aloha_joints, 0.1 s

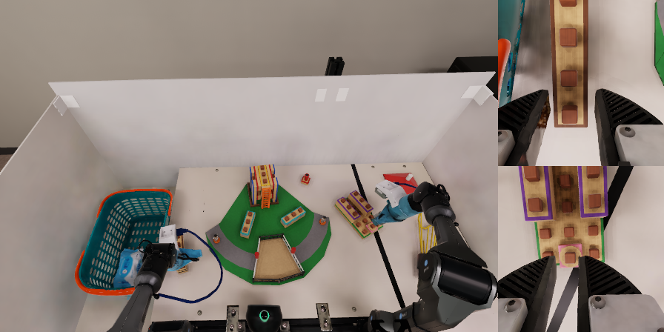R joints -25 92 -65 14 58 -54, 326 -374 94, 23 11 -97, 41 -91 0, 20. L joints 1 66 -30 4 43 -13, 210 304 51, 26 5 -96, 21 -98 1, 40. Camera -80 70 905, 63 0 -78, -2 -100 -1
[0.019, 1.155, -0.522, 0.072, 0.747, -0.227, 0.43, -0.445, 1.614, -1.139, 0.245, 1.013, -0.946, 0.21]

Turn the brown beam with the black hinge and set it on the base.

[0.017, 1.187, -0.505, 0.087, 0.709, -0.238, 0.43, -0.445, 1.614, -1.139, 0.245, 1.013, -0.946, 0.20]
